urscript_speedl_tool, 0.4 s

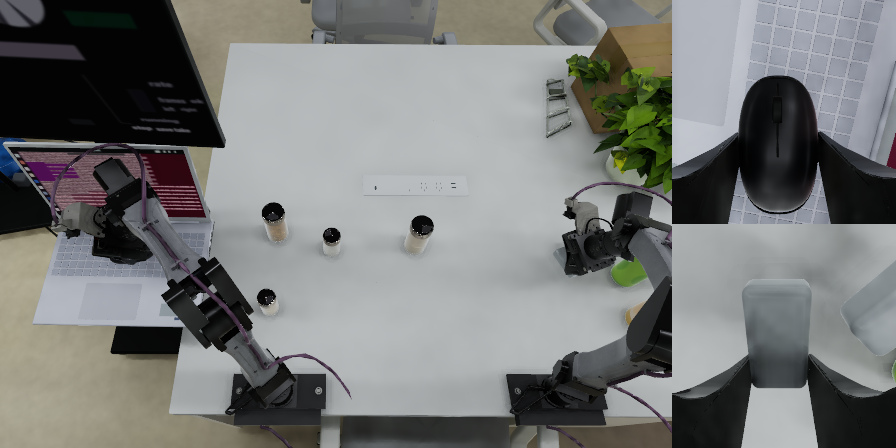R 592 991 405, -13 95 28, 94 3 34, 40. L -441 875 393, -63 77 -10, -18 -1 98, 55. Camera 1064, 1 89 46, 100 -1 0

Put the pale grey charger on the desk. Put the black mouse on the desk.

speedl(in_tool([0.000, 0.000, 0.000, 0.00, 0.00, 0.00]), a=5) # right
rq_move(255) # right
speedl(in_tool([0.001, 0.001, -0.002, 0.02, 0.01, 0.00]), a=5) # left
rq_move(215) # left
